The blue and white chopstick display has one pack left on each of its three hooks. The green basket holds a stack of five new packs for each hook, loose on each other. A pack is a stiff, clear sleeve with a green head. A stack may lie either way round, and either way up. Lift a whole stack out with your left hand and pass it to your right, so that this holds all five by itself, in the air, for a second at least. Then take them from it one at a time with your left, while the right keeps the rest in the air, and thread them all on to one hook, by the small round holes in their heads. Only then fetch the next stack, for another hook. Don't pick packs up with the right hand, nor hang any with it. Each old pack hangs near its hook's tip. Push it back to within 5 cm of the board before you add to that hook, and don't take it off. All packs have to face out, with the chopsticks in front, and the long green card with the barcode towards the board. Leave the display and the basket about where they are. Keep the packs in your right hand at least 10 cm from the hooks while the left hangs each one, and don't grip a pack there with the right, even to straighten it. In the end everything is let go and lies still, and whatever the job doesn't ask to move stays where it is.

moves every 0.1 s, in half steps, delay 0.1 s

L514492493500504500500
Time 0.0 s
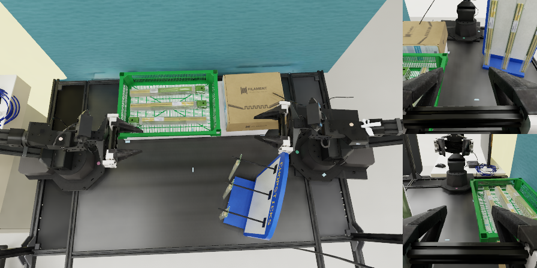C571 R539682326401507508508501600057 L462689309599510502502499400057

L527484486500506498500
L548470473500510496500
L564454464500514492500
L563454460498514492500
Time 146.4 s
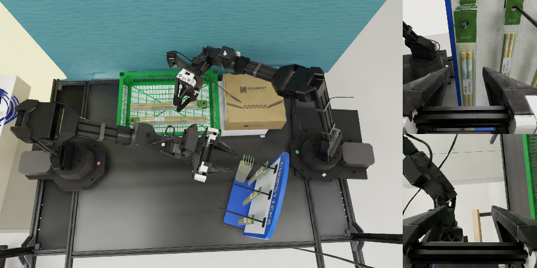C571 R479700344451517415513598512056 L528691294597506475475504403042

R570490502500516500500 L488524531507484522500
R578490503500518500500 L488526529509482525500
R579492513500518500500 L486526531508482527500
R581494515500518498500 L486526531506484526500
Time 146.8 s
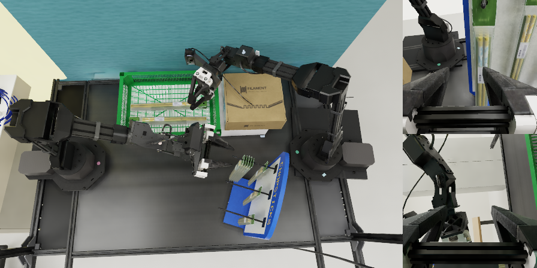C571 R491698345443517420513598511056 L527696300597521486484506401042

R579498515500518498500 L486522529507486524500
R581498517498518500500 L486514531507486524500
R581502517498518500500 L486510533506486526500
R577502519498518500500 L486510533505486524500
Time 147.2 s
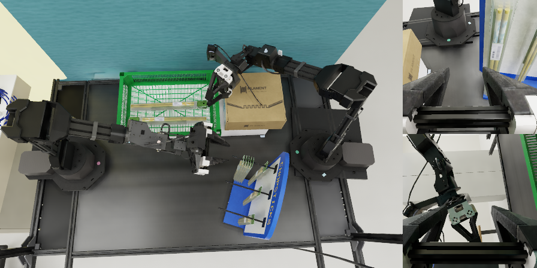C571 R505697349435517426514598510056 L525703305592538495492507401042

R579502513498518500500 L484508535504488526500
R584504509496518498500 L484510539504488528500
R580504507496518498500 L484506539498488526500
R582508503498518500500 L481510547498488528500
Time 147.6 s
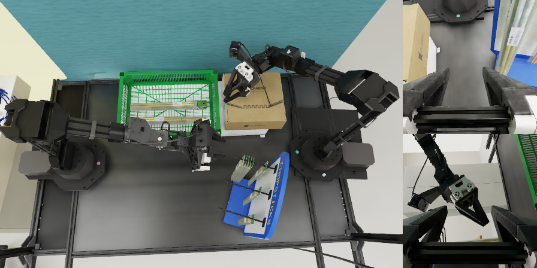C571 R519695352426517435515599509056 L523707309584554502496509401042

R582512497498518500500 L479510555500488530500
R572514496496518498500 L481510551500490526500
R560514498496514498500 L478516561500490532500
R552514497496512498500 L478522571500492540500
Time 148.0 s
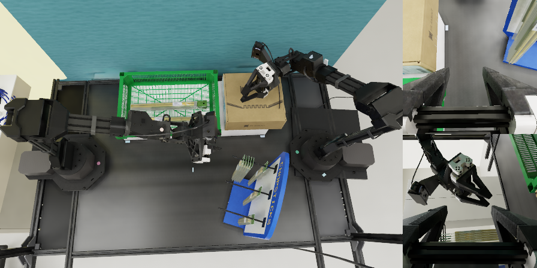C571 R532695352419516443514599508056 L519710317574567506499509400042

R532514498496506498500 L475526585499492544500
R516514501496504498500 L473528589497492544500
R504514498 L480520567498494532500
R502514498 L478516565498496530500
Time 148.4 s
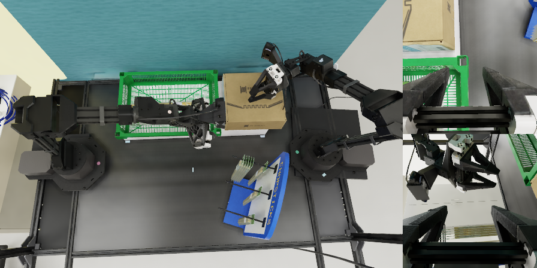C571 R536695353417516446514599508056 L515714330555583508501509400042

R502514498494498498500 L476520569498498534500
R500514498494498498500 L478516563496496530500
R500512500 L474516573496496530500
R500510500 L469518574496498532500
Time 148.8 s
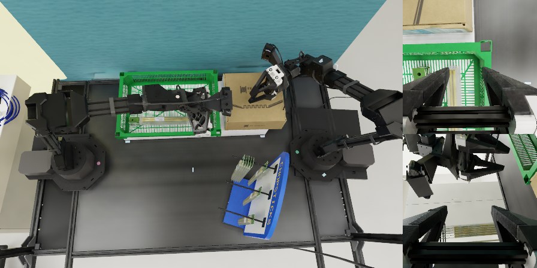C571 R536696352418516445515599506056 L511717340539592506499507400042

R500506500 L472516566496498530500
L468516564494496530500
L468514560494498528500
L467514556496498526500
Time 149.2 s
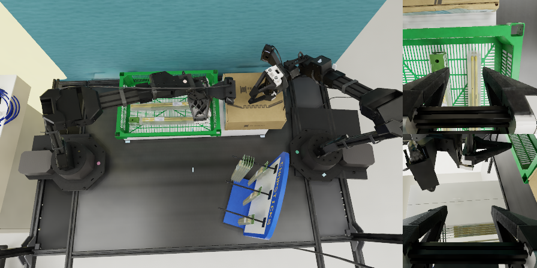C571 R536697352418516445515599505056 L506721349521598503498503400042

L473508546497496520500
L476508537497496516500
L480508529497498514500
L480508529499498512500
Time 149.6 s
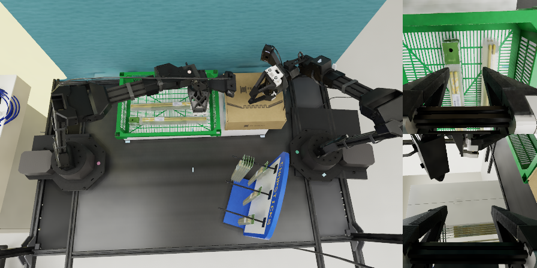C571 R536697352418516445515599505056 L502723355511599501499501400042

L482508525499498510500
L483504523499498510500
L485504521500498508500
L485502521500498508500
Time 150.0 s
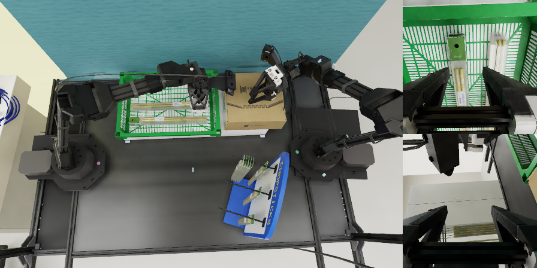C571 R536697352418516445515599505056 L501725357505600499499500400042

L485504521500498508500
L487500517500498506500
L491498513
L491498511
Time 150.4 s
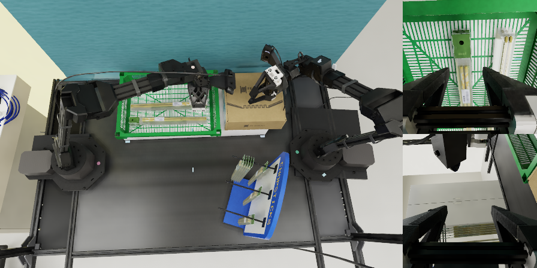C571 R536697352418516445515599505056 L499726359502600499500499400042

L494496508
L491496509
L494496508
L493494510
L496496506
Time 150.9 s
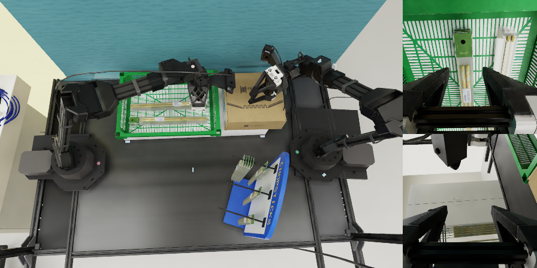C571 R536697352418516445515599505056 L499726360502600499500499400042

L498496502
L498496502
L500496498
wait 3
L500496500
hold
L494502498
L492504498
L490506499500498500500
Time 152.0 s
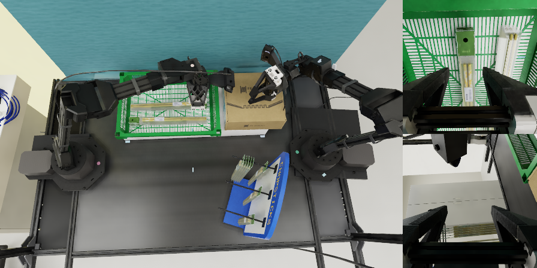C571 R536697352418516445515599505056 L498726360502600499500499400042

L488510499
L486512501500496500500
L486510501
L488512501
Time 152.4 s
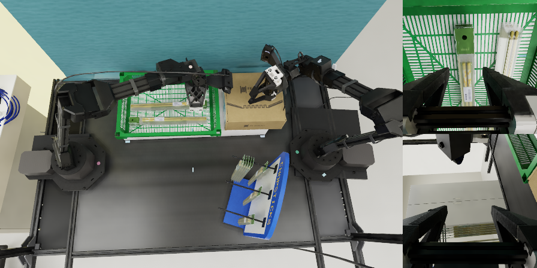C571 R536697352418516445515599505056 L497727360502600499500499400042

L486516499500496500500
L488516499
L490514499
L490516499
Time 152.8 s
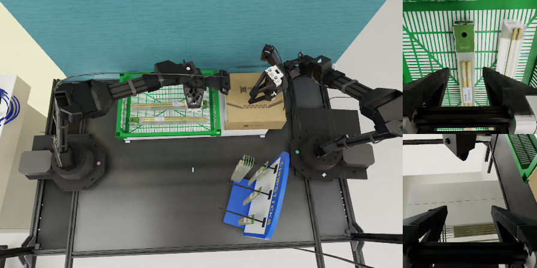C571 R536697352418516445515599505056 L495729360502600500501500400042

L490516501
L490516499
L490518501
L492514500
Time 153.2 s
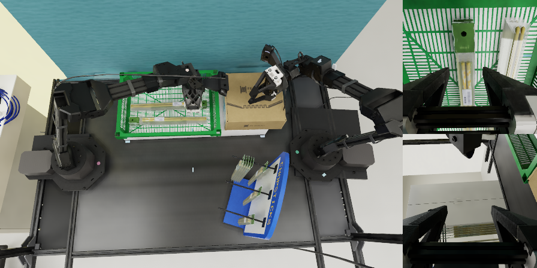C571 R536697352418516445515599505056 L494731360502600500501500400042

L492516500
L492518500
L492516502
L492518500
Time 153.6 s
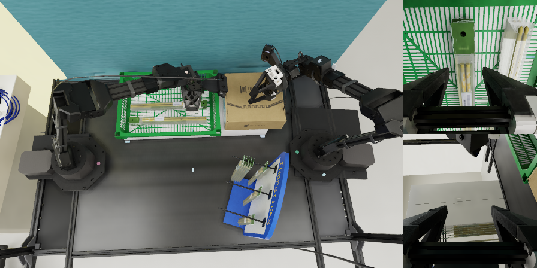C571 R536697352418516445515599505056 L494734360502600500501500400042

L490518501
L490518501
L490518501
L490518499
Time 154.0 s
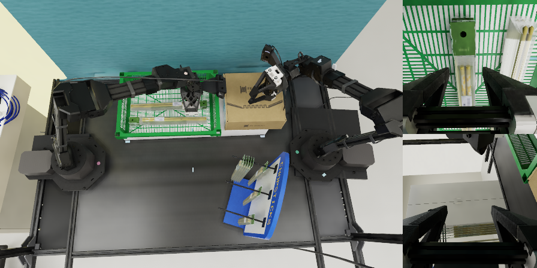C571 R536697352418516445515599505056 L493736360502600500502500400042

L492516500
L492514500
L494514500
L492516500
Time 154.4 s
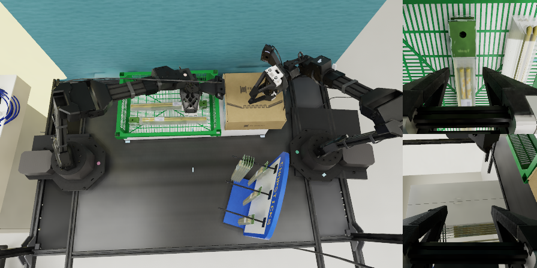C571 R536697352418516445515599505056 L492738360502600500502500400042

L490516501
L492516500
L494514502
L496514500
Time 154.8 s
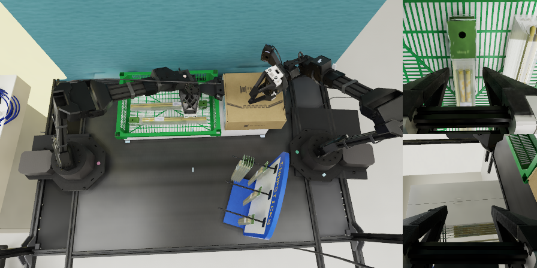C571 R536697352418516445515599505056 L492739360503600500502500400042

L496516500
L494520500
L494522500
L494524498
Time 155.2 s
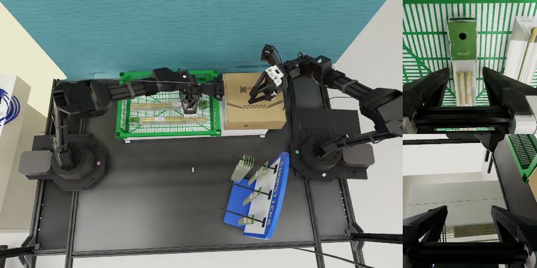C571 R536697352418516445515599505056 L492740360503600500502500400042

L494526500
L492526500
L492528500
L500500500500500500500
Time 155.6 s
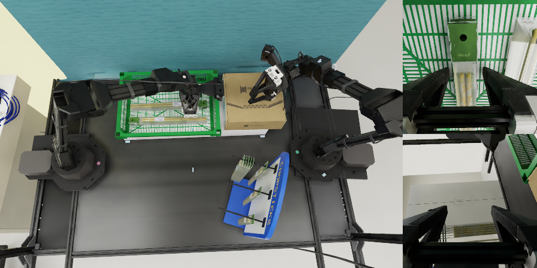C571 R536697352418516445515599505056 L492740360504600501502501400042

hold
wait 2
L500502500500500500492
L500500502500500500492
L498502500500500500461
